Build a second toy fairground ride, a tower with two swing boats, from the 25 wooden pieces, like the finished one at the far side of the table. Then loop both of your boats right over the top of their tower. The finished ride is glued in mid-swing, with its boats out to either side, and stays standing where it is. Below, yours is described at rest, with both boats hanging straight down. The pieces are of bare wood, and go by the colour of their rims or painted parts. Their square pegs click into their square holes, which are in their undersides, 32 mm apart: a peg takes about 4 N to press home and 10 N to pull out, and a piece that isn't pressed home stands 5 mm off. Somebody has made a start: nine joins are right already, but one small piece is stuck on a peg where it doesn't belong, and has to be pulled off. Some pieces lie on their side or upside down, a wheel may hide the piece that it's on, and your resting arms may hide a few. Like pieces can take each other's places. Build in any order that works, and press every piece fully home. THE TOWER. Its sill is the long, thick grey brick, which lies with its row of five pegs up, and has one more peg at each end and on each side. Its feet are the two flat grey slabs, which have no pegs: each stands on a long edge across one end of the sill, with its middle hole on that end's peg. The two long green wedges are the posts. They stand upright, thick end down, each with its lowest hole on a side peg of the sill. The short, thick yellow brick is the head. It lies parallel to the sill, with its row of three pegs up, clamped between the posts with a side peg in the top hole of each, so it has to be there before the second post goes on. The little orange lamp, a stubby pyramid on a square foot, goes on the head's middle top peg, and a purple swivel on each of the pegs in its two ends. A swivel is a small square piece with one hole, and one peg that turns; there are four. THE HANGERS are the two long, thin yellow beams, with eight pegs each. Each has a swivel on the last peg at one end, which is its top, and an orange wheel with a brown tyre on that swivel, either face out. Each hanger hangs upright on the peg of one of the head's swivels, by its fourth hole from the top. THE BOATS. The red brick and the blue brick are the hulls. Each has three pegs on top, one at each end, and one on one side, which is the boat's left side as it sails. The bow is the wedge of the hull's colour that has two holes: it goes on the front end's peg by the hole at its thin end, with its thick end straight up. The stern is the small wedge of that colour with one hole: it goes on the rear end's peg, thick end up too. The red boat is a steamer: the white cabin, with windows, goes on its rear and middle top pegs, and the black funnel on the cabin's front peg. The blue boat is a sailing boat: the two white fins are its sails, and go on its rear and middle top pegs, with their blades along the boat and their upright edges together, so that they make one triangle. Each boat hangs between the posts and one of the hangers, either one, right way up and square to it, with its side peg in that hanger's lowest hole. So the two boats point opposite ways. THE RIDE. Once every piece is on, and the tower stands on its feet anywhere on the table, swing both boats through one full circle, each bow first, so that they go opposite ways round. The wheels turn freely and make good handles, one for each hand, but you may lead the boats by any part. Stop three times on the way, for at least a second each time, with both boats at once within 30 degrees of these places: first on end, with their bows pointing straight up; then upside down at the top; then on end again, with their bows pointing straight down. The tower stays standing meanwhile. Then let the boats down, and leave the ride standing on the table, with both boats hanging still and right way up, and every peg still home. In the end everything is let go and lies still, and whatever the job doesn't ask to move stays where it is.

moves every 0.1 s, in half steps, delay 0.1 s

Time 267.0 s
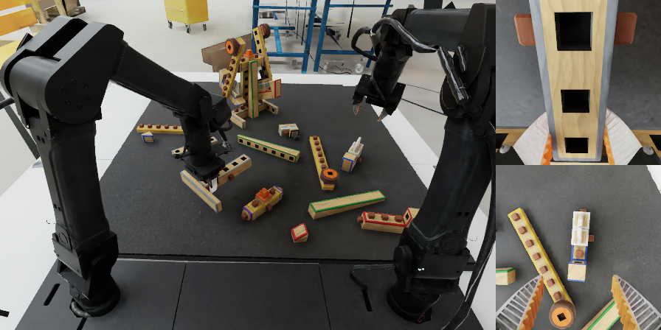C539 R582587414515593534586505450056 L474622378508600503568496427031

L485520473489502511490
L485520473489502513490
L485520473489502513490
L484520475489502513490
L484518475491502512490
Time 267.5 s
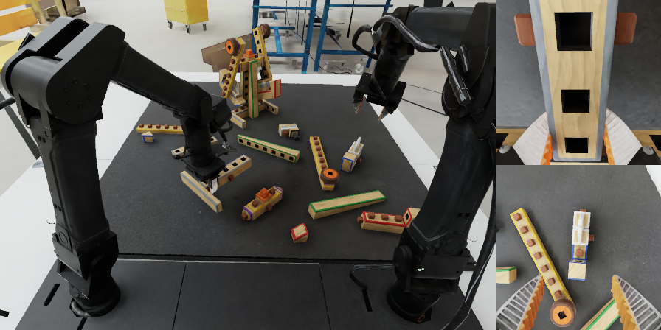C539 R582586413515593534586505450056 L474623378508600503568496427032

L486516475491502512490
L484516475491502512490
L484516475491502512490
L484516475491502512490
L484516475491502512490
L484516475491502512490
L484516475491502512490
L486516475492500510490
L488512480493500508490
L491508486493500506490
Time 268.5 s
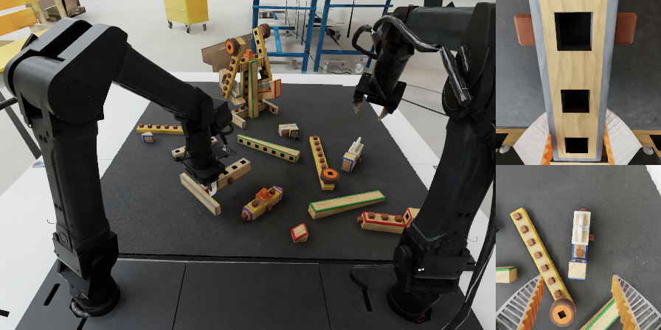C539 R582586413515593534586505450056 L473624376506600502568497427032

L492504488494500504490
L494504489494500504490
L494502489494500504490
L494502489494500504490
L494502489494500504490
L493502491494500504490
L494502489494500504490
L493502491494500504490
L493500491496500505490
L493500491496500505490
L494510489496500505490
L494520489496502505490
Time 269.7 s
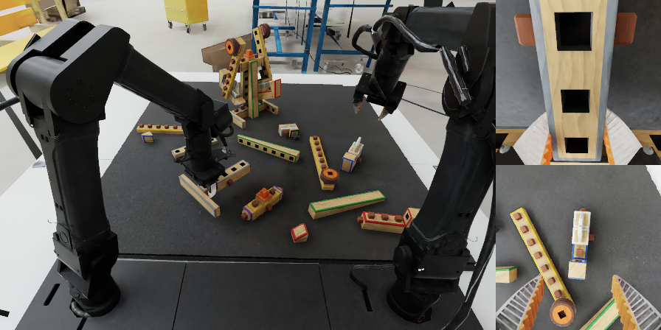C539 R582586413515593534586505450056 L473625376505600501568498427032

L494526487496502505490
L497520492
L499516497
L500516500
L498520499
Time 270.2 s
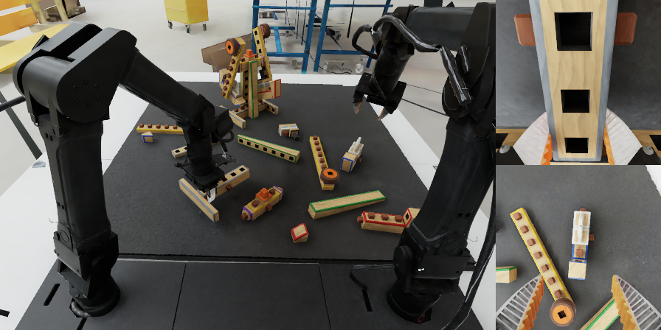C539 R582586413515593534586505450056 L473628375503600500568498426032

L497518497
L499516497
L500514500
L498512499
L497510497
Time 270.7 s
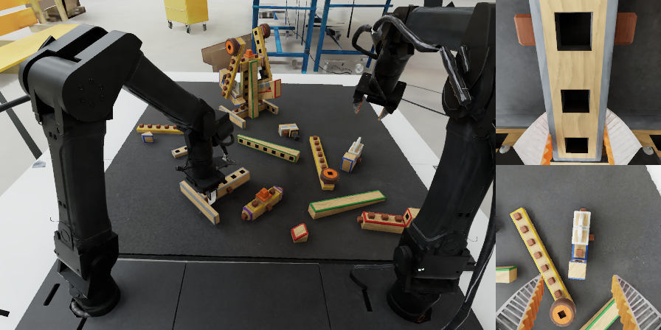C539 R582586413515593534586505450056 L473631375503600500568498426032

L497506497
L497504497
L497504497
L497504497
L497504497
L497504497
L497502497
L499502497
L499502497
L499502497
L499502497
L499502497
L499502497
L499502497
L499502497
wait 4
L499502497
hold
hold
R492518503510502491500 L499502497497502501533
R486538508520504482500 L499502497497502501533
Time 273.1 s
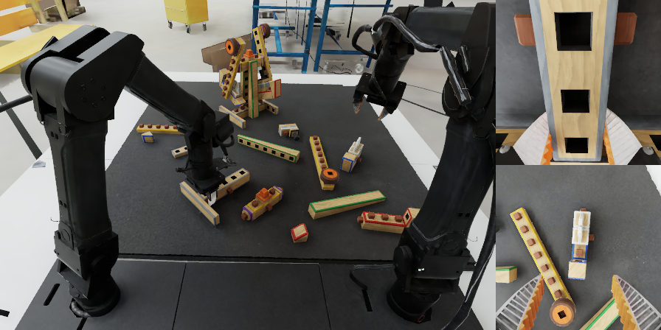C539 R582587413514593534587505450056 L473631375503600500567498426037

R480554512533506476500 L499498497500500500522
R488550532546514470500 L499492502
R499546540552520471500 L500468506
R504544546553522473500 L499446508501496496500
R508534546549522478500 L500432511501494496500
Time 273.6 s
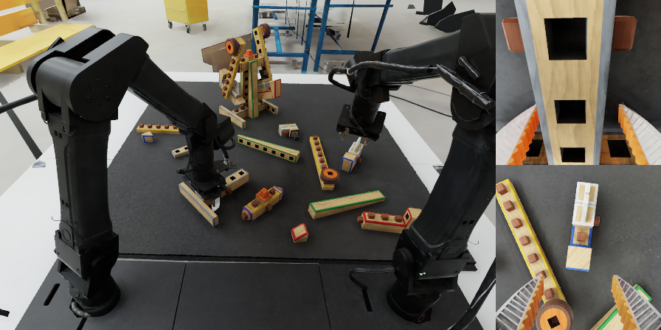C539 R574604406524589539588497453056 L472633374501600498567498426063

R512532541546522481500 L499414525501484492500
R512536535543520482500 L495404541502474488500
R511544526538520485500 L494406543503468486500
R519554533534518485500 L485410544499460485500
R528562545530518488500 L485414539496458483500
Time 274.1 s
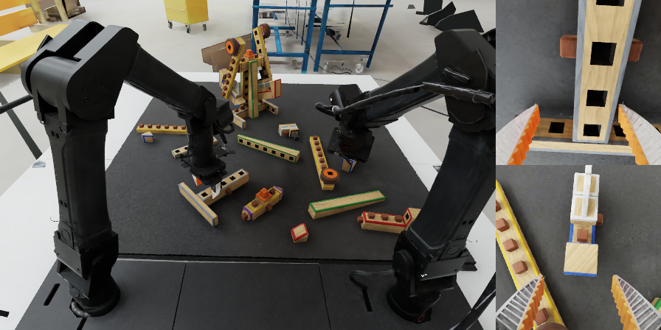C539 R573617405534579551586496449056 L472624380502600499573498432063

R533554547528516489500 L489422534496462481500
R527528540524514492500 L486424535495458481500
R521500534522512493500 L482424536491454479500
R521488529517512494500 L477420543492448477500
R522494521513512494500 L472422545490444477500
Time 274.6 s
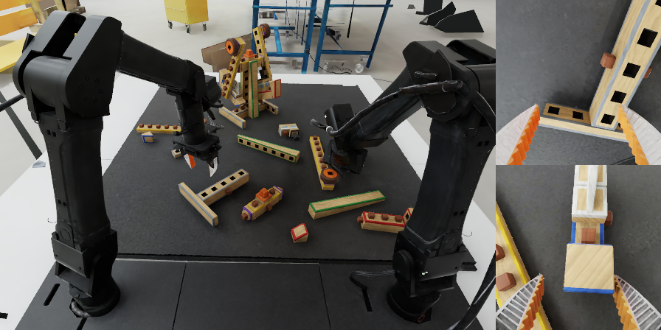C539 R574625409537574556585498447056 L469613389509600501587492451063

R521496517511512494500 L468430539487444478500
R522498515508510495500 L467432536485446477500
R522498515508510495500 L461432541487444478500
R521500512508510495500 L458434542488444480500
R521500512508510495500 L450440545489444483500
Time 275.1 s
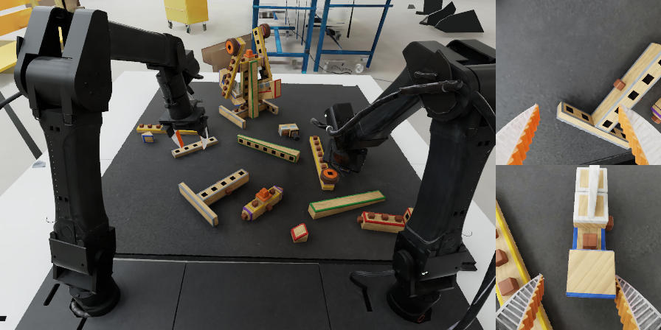C539 R574625409537573557585499447056 L461603401518598503597483481063

R521500512507510494500 L448446546491444484500
R521500512507510494500 L461458528492458486500
R522502510507510494500 L458466531495460490500
R522502510507510494500 L455470538497460492500
R522502510507510494500 L457472544499464491500
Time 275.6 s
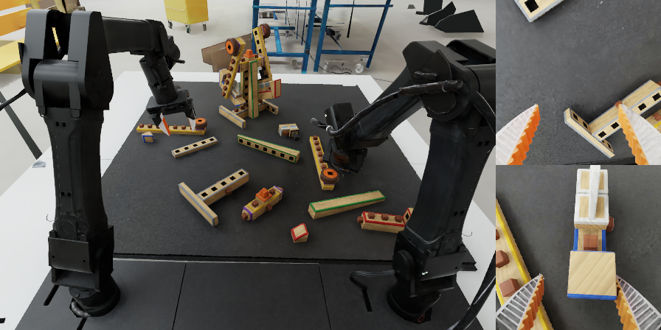C539 R574625410537573558585499447056 L453598410519598506598480509063

R522502510507510494500 L445482549501464496500
R522502510507510494500 L438490549502464501500
R520502510506510496500 L436494555503464503500
R514502508503508497500 L431502557505464508500
R507498505503506499500 L426508557506466511500
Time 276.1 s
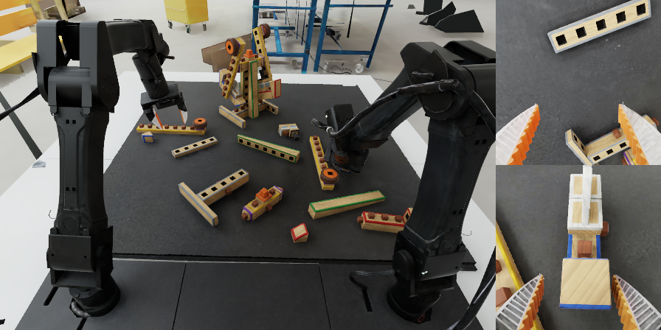C539 R576625410540571558583498444056 L444600421517598511594480527063

R502496505 L424512559508468514500
R502496505 L440500545508476512500
R502496507 L439504547510476512500
R500498506 L434506554513474516500
R500498506 L425514567517472517500
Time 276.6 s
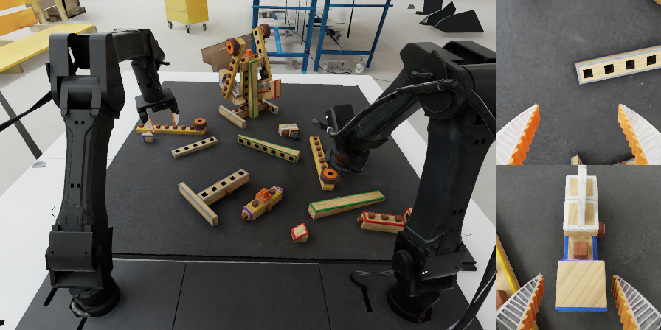C539 R577625410541571557583497444056 L435607429508599512591488540063

R500496506 L434506554514476514500
R500496506 L430508554516476515500
R500496506 L426506559520476516500
R500498506 L422512564521474517500
R500496506 L432508555518478514500
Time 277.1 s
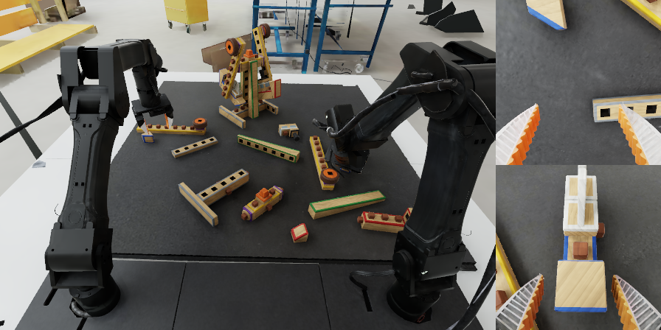C539 R577625410541571557582497444056 L427615436497599514587496549063

R500496506 L439508547517480511500
R500496506 L449504543516484508500
R500496506 L454502540517486506500
R500496506 L457500539517488506500
R500496506 L458498535515490506500
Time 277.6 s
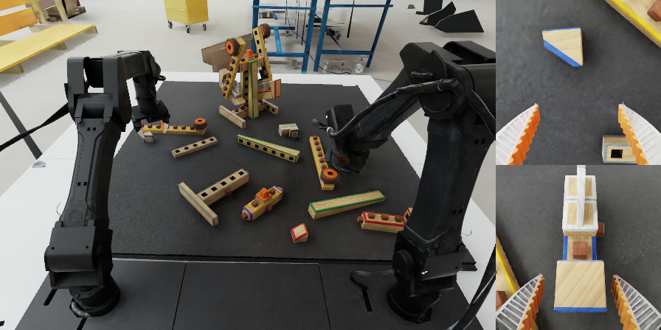C539 R577625410541571557582498443056 L421622440491598515584499555063

R500496506 L462494532515490506500
R500496506 L463492531516490504500
R500496506 L463490531516490504500
R500498504 L463492529514490503500
L463498524511490504500
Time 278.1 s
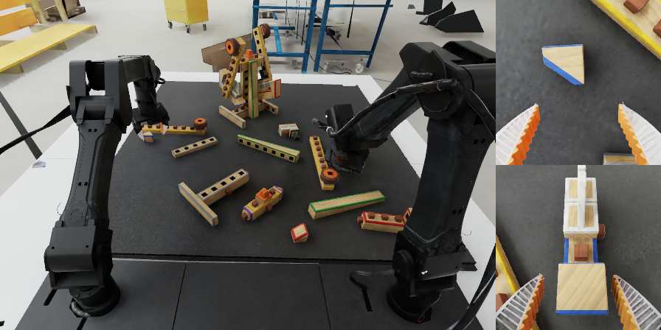C539 R577625411542571557582498443056 L419625442489598518583500556063

L466496521510490502500
L468486522512492502500
L470478523512492502500
L470476523512492502500
L470474523512492502500
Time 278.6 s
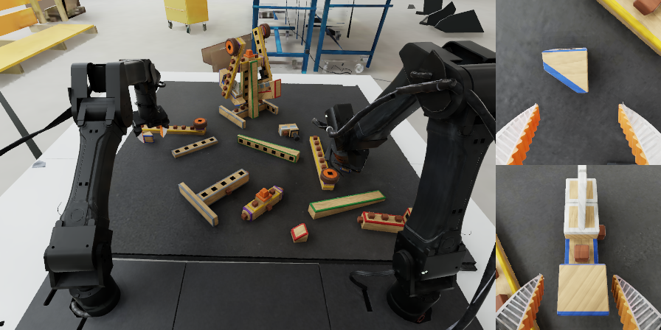C539 R577625411542571557582498443056 L418627443488598517582501557063

L471476521513492501500
L471476519513492501500
L471476519512492502500
L472478517510492502500
L472478517510492502500
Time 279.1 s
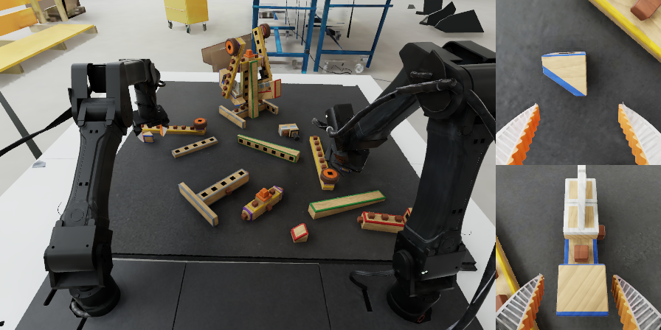C539 R577625411542571557582498442056 L418627443488598518582500557063

L472478517510492502500
L472478517510492502500
L472476517510492502500
L472478517510492502500
L475480514510494502500
L480484512508494501500
L484484513508496501500
L485484511506496500500
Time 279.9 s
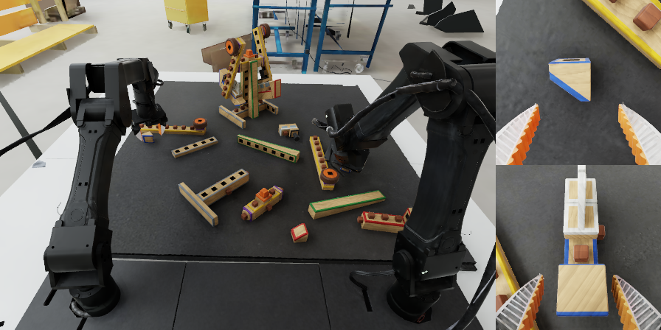C539 R577625411542571557582498442056 L417626444487597519581500558063

L485484511506496500500
L485484511506496500500
L485484511506496500500
L485486511506496500500
L486488509506496500500
L487490506504496500500
L489490506
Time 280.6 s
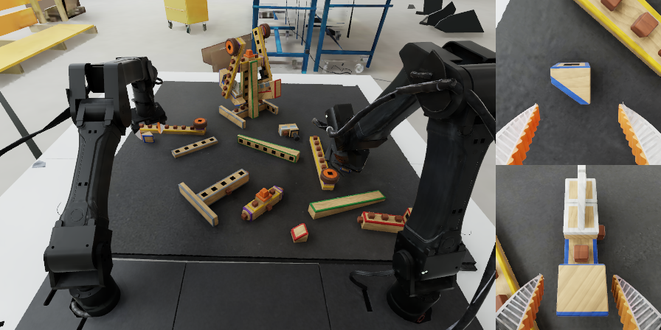C539 R577625411542571557582498442056 L416625445487597520581499559063

L490492505
L490490505
L489492506
L490492505
L490492505
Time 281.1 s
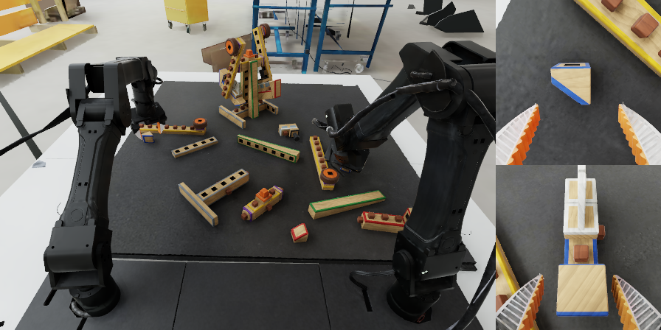C539 R577625411542571557582498442056 L416625445487597520581499559063

L490492505
L490492505
L490492505
L490492505
L490492505
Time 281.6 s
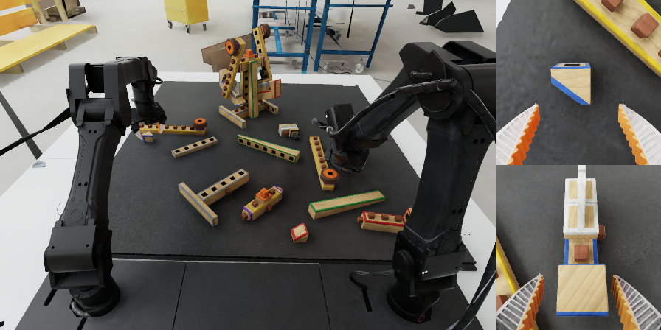C539 R577625411542571557582498442056 L416625445487597520581499559063

L490490505
L490492505
L490492505
L490492505
L490492505
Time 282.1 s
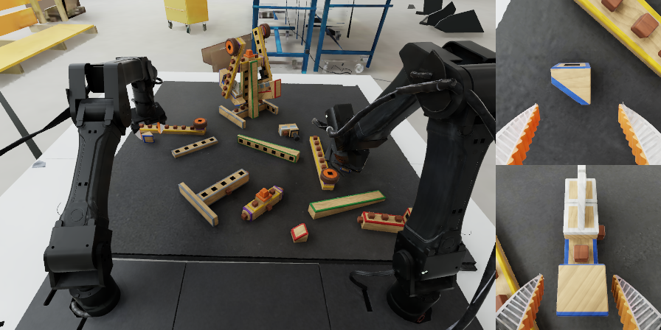C539 R577625411542571557582498442056 L416625445487597520581499559063

L490492505
L490492505
L490492505
L490490505
L490492505
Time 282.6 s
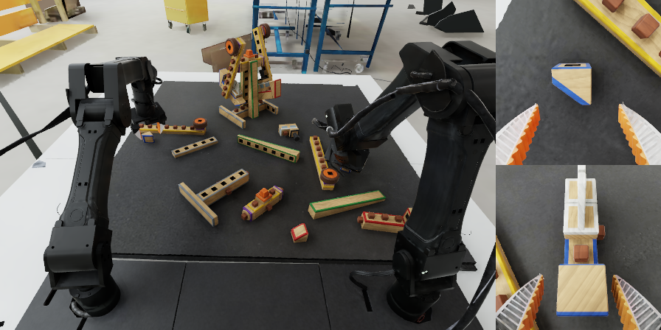C539 R577625411542571557582498442056 L416625445487597520581499559063

L494492504
L494492504
L496492505
L496492505
L496492505
L496492505
L496492505
L496492505
L497494503
L497494503
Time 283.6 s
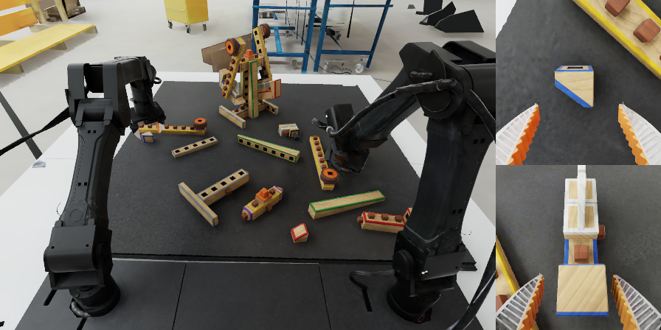C539 R577625411542571557582498442056 L415625445487597521580499560063

L497496501
L497496501
L497496501
L497496501
L497496501
L497496501
L497496501
L497496501
L497496501
hold
hold
L502496501
L502496501
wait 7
R508508507 L499498502504500501483
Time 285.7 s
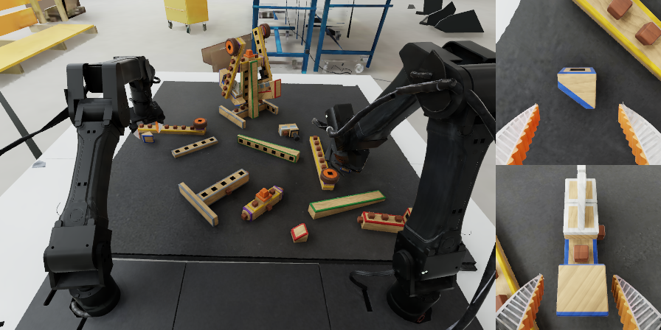C539 R577625411542571557582498442056 L414625445486597521580498560063

R516518515502502501500 L497498503506498502483
R519526522 L495498502506498502490
R515526523 L492486503508498501500
R508518524 L491476507512498502500
R502510522504494501500 L491472507510498502500
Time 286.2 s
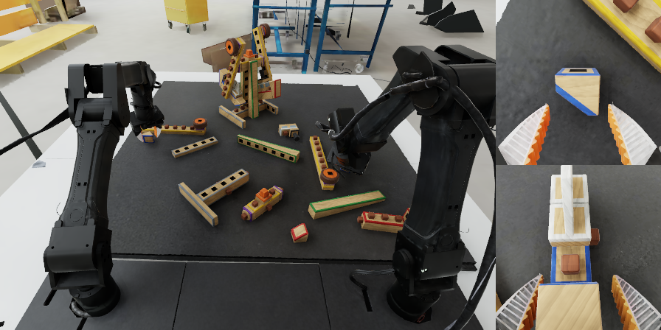C539 R581629413544570556580498440056 L414629444486597520580499560047

R499508519503494503500 L492468510510498502500
R498512516503494503500 L493470512510498502500
R498514516502494505500 L494472510509500504500
R496514516500494504500 L495474509507500503500
R494512515500494504500 L496474505506500502500
